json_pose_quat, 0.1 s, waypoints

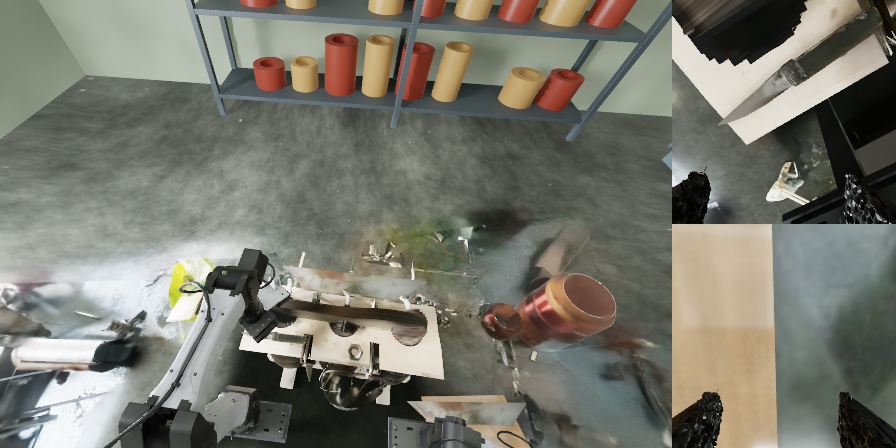R -77 -582 -413, -4 -1 -100, -100 -5 4, 57. L 190 229 147, 3 0 -100, -58 -81 -2, 67. Camera -41 27 889, 62 4 -79, 10 -99 3
{"right": {"position": [-0.077, -0.582, -0.413], "rotation": [0.017, 0.724, -0.690, -0.012], "gripper": 0.057}, "left": {"position": [0.190, 0.229, 0.147], "rotation": [0.005, -0.952, 0.304, -0.012], "gripper": 0.067}}

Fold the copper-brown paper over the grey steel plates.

{"right": {"position": [-0.070, -0.572, -0.423], "rotation": [0.000, 0.734, -0.679, -0.005], "gripper": 0.056}, "left": {"position": [0.181, 0.253, 0.150], "rotation": [0.001, -0.957, 0.290, 0.007], "gripper": 0.068}}
